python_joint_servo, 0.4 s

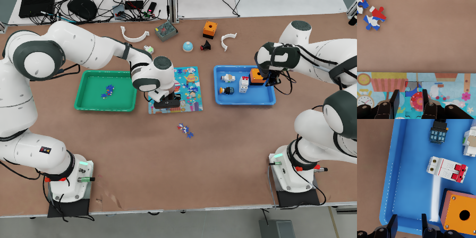R joints -36 -24 52 -157 30 137 -107, 370 -449 152, 0 0 -100, 99 14 0, 36. L joints -14 35 -41 -122 38 143 96, 316 56 45, 0 0 -100, -3 100 0, 35. Camera -233 9 1076, 41 0 -91, -4 -100 -1
right.servo_j([-0.636, -0.420, 0.909, -2.742, 0.517, 2.398, -1.869])
right.gripper.move(0.036)
left.servo_j([-0.251, 0.602, -0.724, -2.122, 0.659, 2.494, 1.678])
left.gripper.move(0.035)

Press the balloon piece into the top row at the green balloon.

left.servo_j([-0.210, 0.551, -0.729, -2.176, 0.625, 2.515, 1.603])
